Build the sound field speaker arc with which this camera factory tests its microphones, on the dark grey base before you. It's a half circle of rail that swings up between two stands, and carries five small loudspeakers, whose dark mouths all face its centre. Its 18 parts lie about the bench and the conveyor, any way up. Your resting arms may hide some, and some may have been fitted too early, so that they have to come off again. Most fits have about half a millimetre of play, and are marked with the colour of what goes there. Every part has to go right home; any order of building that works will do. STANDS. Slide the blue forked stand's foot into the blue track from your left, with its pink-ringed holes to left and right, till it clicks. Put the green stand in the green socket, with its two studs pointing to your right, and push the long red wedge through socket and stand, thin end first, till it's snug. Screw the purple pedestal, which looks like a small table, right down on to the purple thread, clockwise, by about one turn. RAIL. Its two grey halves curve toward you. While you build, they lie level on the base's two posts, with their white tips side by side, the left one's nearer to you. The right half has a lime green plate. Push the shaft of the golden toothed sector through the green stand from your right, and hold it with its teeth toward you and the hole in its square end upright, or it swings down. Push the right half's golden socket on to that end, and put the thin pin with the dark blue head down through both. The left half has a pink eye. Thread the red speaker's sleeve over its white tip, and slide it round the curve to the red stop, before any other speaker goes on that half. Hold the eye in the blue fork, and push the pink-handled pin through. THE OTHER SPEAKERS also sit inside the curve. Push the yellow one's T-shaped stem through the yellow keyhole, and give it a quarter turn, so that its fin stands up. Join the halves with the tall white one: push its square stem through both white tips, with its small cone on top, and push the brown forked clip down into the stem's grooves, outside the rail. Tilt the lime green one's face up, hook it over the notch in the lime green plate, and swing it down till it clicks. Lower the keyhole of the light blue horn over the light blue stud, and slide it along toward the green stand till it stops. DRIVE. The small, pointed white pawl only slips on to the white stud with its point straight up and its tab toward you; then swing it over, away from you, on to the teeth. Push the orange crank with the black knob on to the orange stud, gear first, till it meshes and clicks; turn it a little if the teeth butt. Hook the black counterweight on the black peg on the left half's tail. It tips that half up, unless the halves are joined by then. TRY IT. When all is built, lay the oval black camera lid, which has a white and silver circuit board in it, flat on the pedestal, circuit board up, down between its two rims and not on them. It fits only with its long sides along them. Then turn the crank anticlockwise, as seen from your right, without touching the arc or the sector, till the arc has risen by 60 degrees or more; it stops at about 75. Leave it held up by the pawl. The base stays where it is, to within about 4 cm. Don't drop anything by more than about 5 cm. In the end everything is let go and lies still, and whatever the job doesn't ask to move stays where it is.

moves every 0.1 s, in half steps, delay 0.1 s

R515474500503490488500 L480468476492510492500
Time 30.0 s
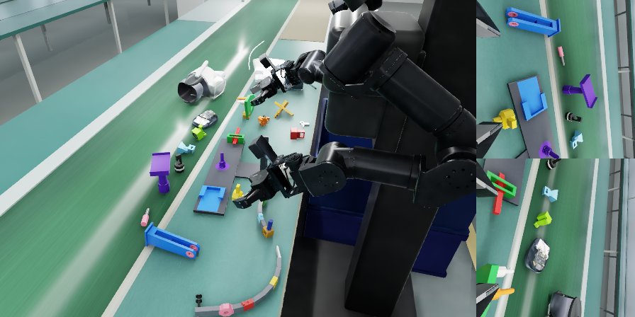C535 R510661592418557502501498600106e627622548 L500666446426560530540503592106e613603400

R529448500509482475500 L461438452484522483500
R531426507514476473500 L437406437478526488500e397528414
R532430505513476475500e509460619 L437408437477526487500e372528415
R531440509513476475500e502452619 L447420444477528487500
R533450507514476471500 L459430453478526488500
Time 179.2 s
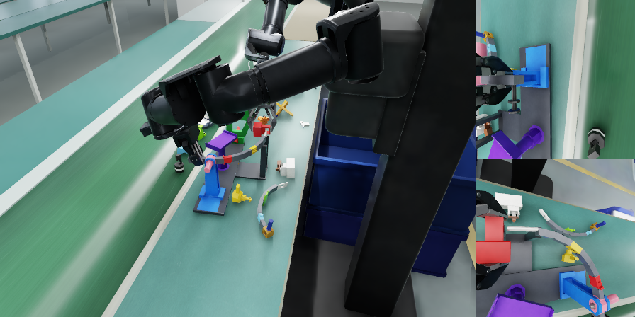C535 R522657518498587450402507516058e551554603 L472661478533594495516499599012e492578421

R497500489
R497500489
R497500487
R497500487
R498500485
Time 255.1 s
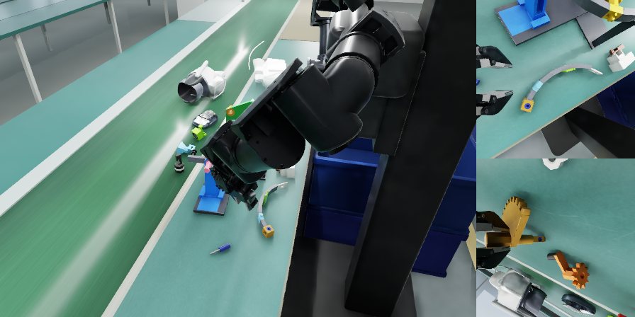C535 R554681623433561542428433483020e595568615 L506666436523590537575508434033e528558365

L509502505528538466500
L516506511525546470500
L515510512521550475500
L517510519520552481500
L519512520517554484500
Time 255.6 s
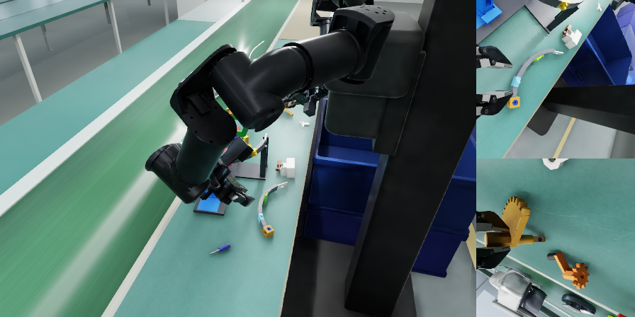C535 R554681623433561542428433483020e595568615 L508663439560570539545511411033e504561385

L520512524516556488500
L518510526517558490500e472572586
L516508525516558496500e483564578
L517510528515558500500
L517506530513560504500
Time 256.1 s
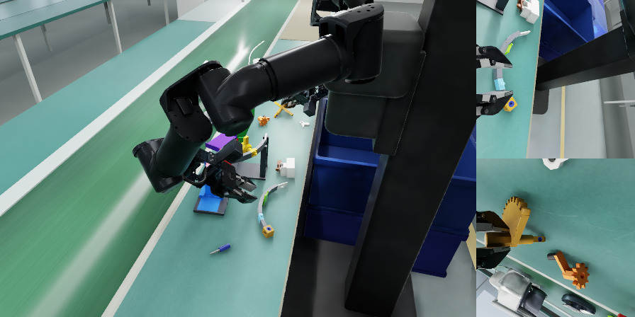C535 R554681623433561542428433483020e595568615 L513665444579561511496522403033e495575407

L514506531513558506500
L514502531514556510500
L515502529513558514500
L516500531512558518500
L516500531511558520500
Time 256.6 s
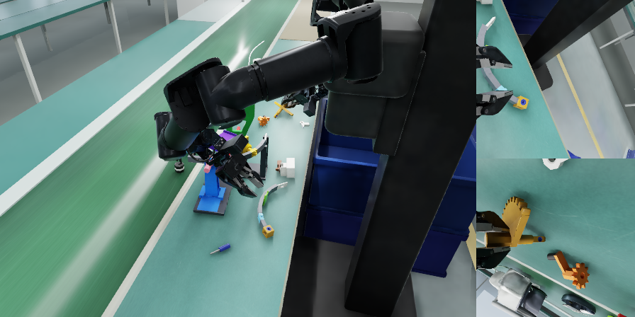C535 R554681623433561542428433483020e595568615 L516667449568569476445527421033e493579421

L515500527509556521500
L513500527508556523500
L514500525507554527500
L514498525509554529500
L513502520507552527500
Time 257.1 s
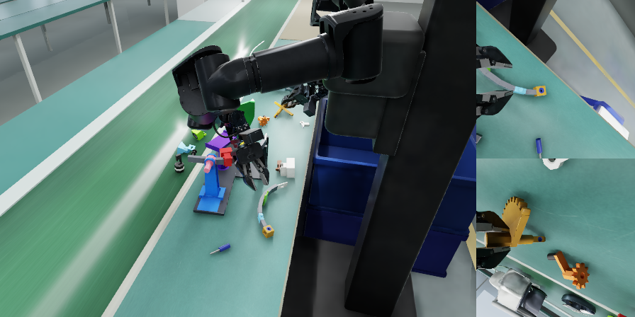C535 R554681623433561542428433483020e595568615 L518668456532583455409514460033e491576429

L514508518505550526500
L511522511504542524500
L511530505505534520500
L508532500503524513500
L509530498500518508500
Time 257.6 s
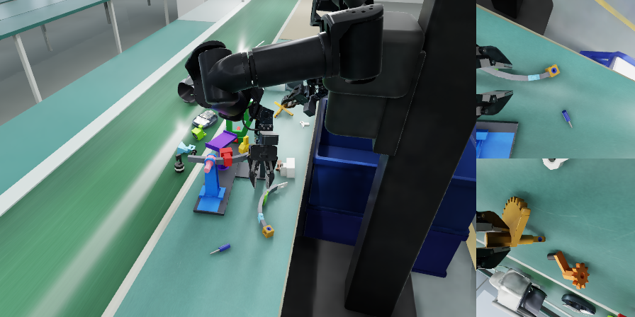C535 R554681623433561542428433483020e595568615 L519672460495589454400492496033e491576437

L505518497499508504500
L505508495e504514493
Le503510490
L503502497
hold
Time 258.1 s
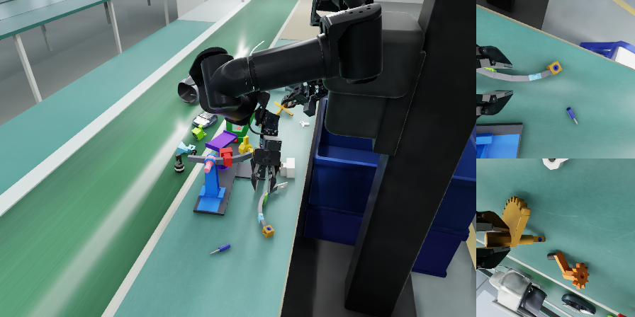C535 R554681623433561542428433483020e595568615 L520675460490588454401490502033e492580438

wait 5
L499518489
L497538481
L499548473
L501546475
L500538479
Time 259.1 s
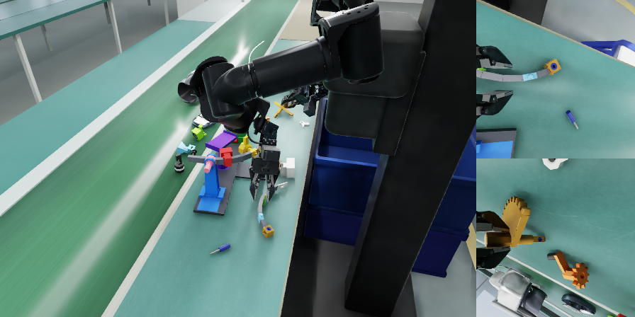C535 R554681623433561542428433483020e595568615 L519682456490588454401489502033e494584436

L500534484e514530479
L499524487e511524482
L503518490
L501512496
L499510496
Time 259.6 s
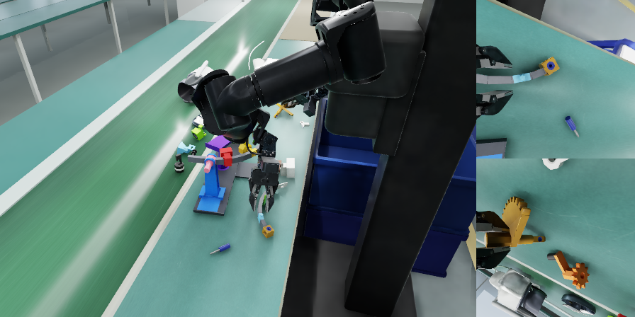C535 R554681623433561542428433483020e595568615 L519689452490588454401490502033e496590433

L501504498
hold
hold
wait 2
L499500502502500501467
L499500502502500501467
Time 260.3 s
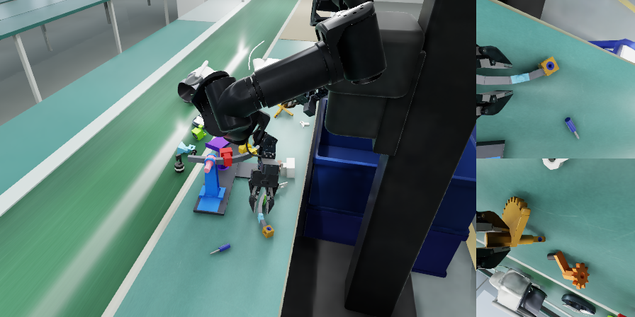C535 R554681623433561542428433483020e595568615 L519690452490588454401490502028e496590432

L500500500500500500478
L500500500500500500489
L500500500500500500489
L500500500500500500489
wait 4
R500494500
R500488500
R499478502
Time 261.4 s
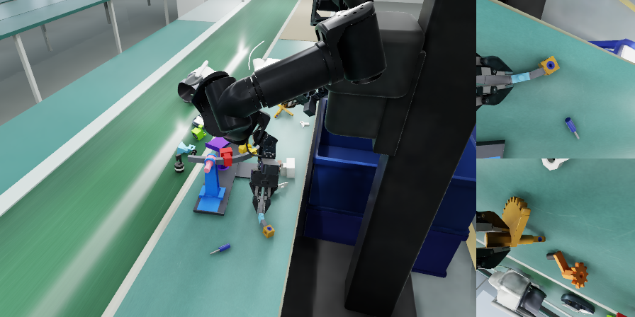C535 R554680623433562541428433483020e595567615 L519689452490588454401490502012e496590432

R499472504
R496468505
R495464505
R482470499494502498490
R469476493487500494490
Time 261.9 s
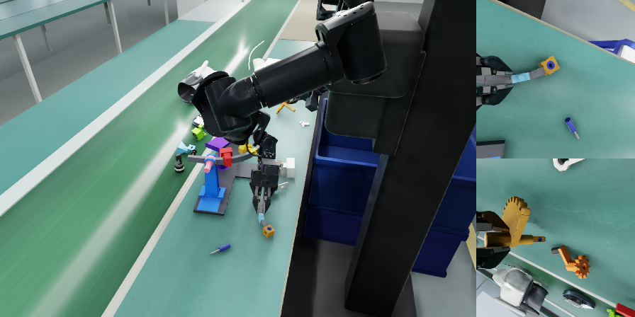C535 R556675622435564541426434484020e599561616 L519689452490588454401490502012e496590432

R455476490487496494490
R459478491487498494490
R459478484480498488490
R453474481477498485490
R441466482477496487490
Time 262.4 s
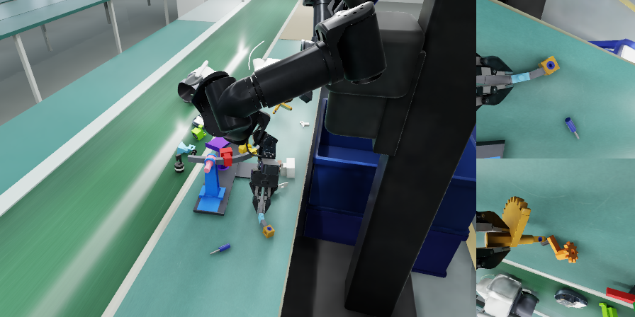C535 R549671617442576529420440496020e586548616 L519689452490588454401490502012e496590432

R444468478473496486490
R443468480473496484490
R442466484473498484490
R441468482473498484490
R440468484473498484490
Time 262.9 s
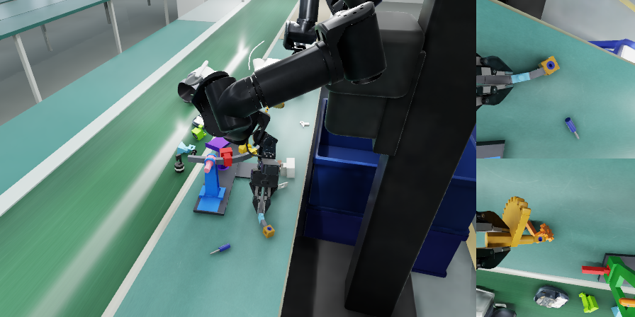C535 R538666609455589505411455509020e577532611 L519689452490588454401490502012e496590432

R437472481471498484490e505486495
R437474479471498486490e508502502
R436480476470498488490
R440486477471498486490
R444494476469500483490
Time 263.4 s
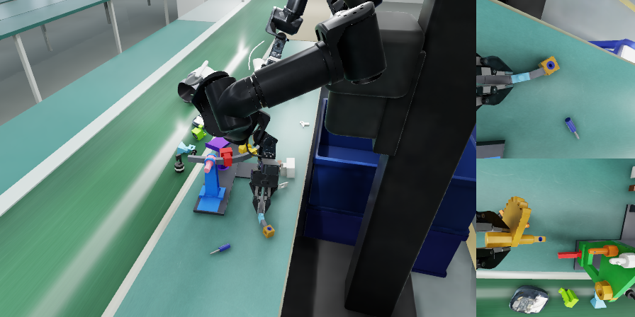C535 R525660602471593479405474517020e575531610 L519689452490588454401490502012e496590432

R445500472469500483490
R448504471468500481490
R450506472468498481490
R452508472470498481490
R452508470470498481490
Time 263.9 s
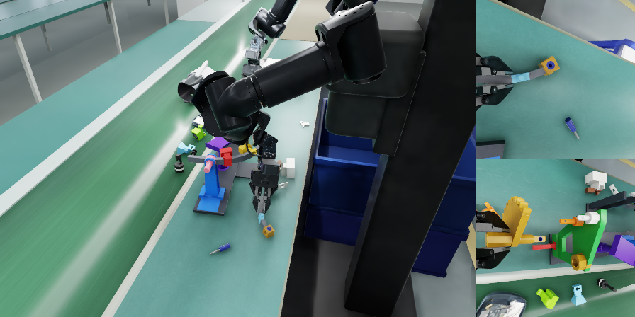C535 R512658594487587452402496521020e568543611 L519689452490588454401490502012e496590432

R456508471470498481490
R457510474472498482490
R467512476479498486490
R473512478482500489490
R481508485486500490490
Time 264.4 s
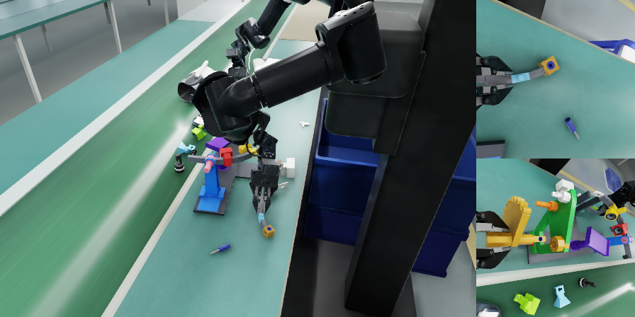C535 R501658587499573432403516518020e556558607 L519689452490588454401490502012e496590432

R484508489491500493490
R491504493
R495502496
hold
hold
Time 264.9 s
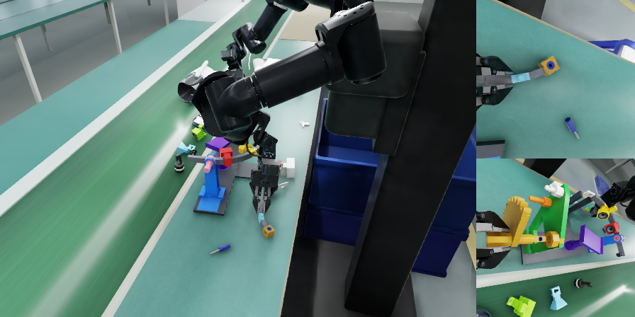C535 R499659585502570428404521517020e553563604 L519689452490588454401490502012e496590432

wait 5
R499500496498498499490
R498500491
R499502489
R498500491
R498500491
R498498491
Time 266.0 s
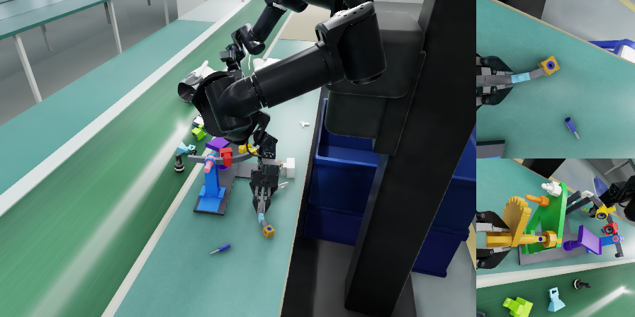C535 R498659584503569428404521516020e553564604 L519689452490588454401490502012e496590432

R499498489
R499500489
R497500487
R500500485
R500500485
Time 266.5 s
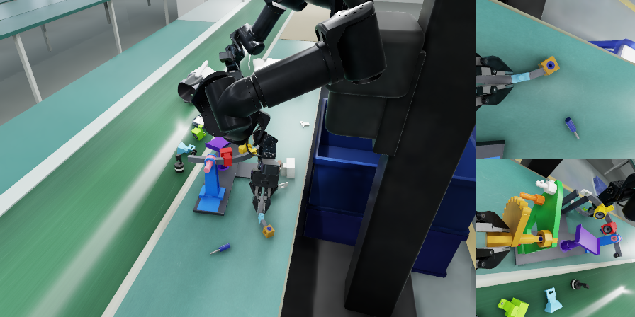C535 R498659581503569427404521516020e552563604 L519689452490588454401490502012e496590432

R499500489
R499500489
R499500489
R499500487
R501500490
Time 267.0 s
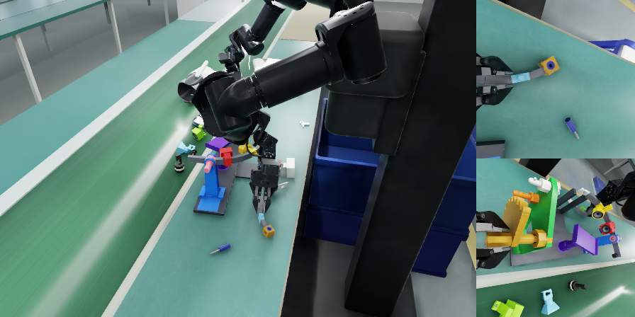C535 R497659578503569427404521516020e551561603 L519689452490588454401490502012e496590432

R499500489
R499500487
R498500485
R498500485
R500500500
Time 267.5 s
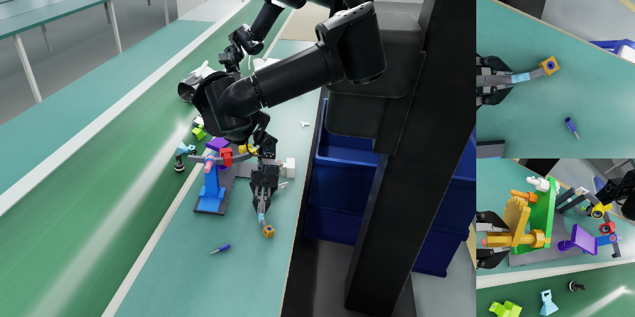C535 R497659576503569428404521517020e551560603 L519689452490588454401490502012e496590432

hold
hold
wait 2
R499500496
R500498494
R498498491
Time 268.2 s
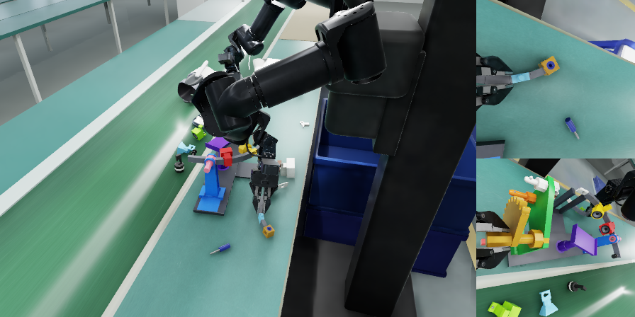C535 R497659576503569428404521516020e551561603 L519689452490588454401490502012e496590432

R499498489
R497498489
R497498489
R499500489
R499500489
